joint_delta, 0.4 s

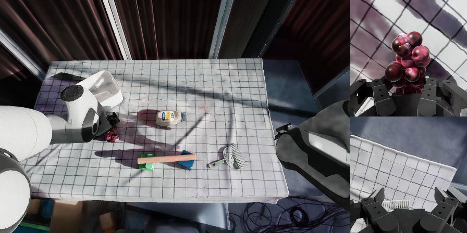R joints 17 -9 -40 -151 -10 143 11, 392 -404 158, 0 0 -100, -94 -34 0, 85. L joints 15 25 -8 -132 6 157 101, 518 300 29, 0 -2 -100, -59 81 -1, 42. Camera 212 -17 869, 40 1 -91, 1 -100 -1

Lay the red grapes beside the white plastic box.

R500500500500500500500501 L489501512499517504490460
